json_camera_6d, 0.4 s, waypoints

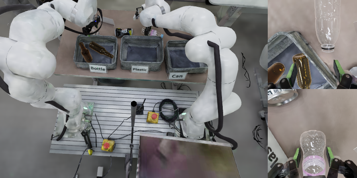R 109 -431 1193, -1 33 94, 34 -89 32, 62. L -283 -395 1074, -18 21 96, 57 -77 27, 81. Camera 1004, 1 -33 -94
{"right": {"position": [0.109, -0.431, 1.193], "rotation": [-0.942, -0.319, 0.102, 0.335, -0.887, 0.318], "gripper": 0.062}, "left": {"position": [-0.283, -0.395, 1.074], "rotation": [-0.802, -0.597, -0.017, 0.570, -0.775, 0.273], "gripper": 0.081}}

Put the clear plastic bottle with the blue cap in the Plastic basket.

{"right": {"position": [0.108, -0.431, 1.193], "rotation": [-0.942, -0.320, 0.097, 0.334, -0.889, 0.313], "gripper": 0.006}, "left": {"position": [-0.319, -0.464, 1.106], "rotation": [-0.788, -0.616, -0.010, 0.591, -0.760, 0.269], "gripper": 0.087}}
